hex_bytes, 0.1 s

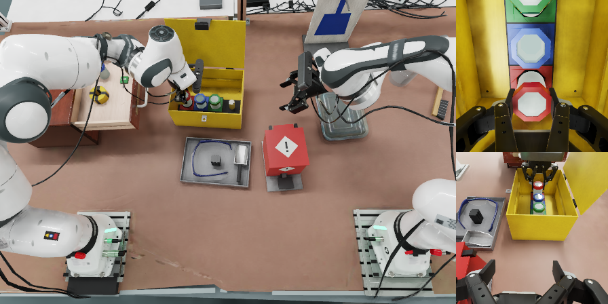R 149 867 496, -70 71 7, 9 0 100, 88. L -217 961 564, 1 100 0, -9 0 -100, 46. Camera 1038, -4 95 32, 100 5 0

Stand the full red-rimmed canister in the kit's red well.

8008008008008008000177FF80181E800800800EE7
